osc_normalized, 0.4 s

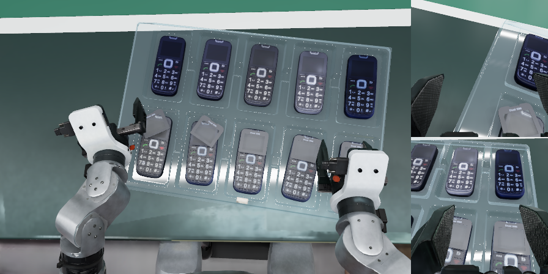R 233 -175 95, 85 -3 -53, -3 -100 0, 59. L 296 209 91, 84 16 -51, 24 -97 9, 82. Camera 157 -12 703, 14 10 -99, 3 -100 -9

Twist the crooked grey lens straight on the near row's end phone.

[0.000, 0.000, 0.000, 0.000, 0.000, 0.000, -0.48, -0.044, -0.140, -0.068, 0.005, 0.130, 0.127, -1.00]
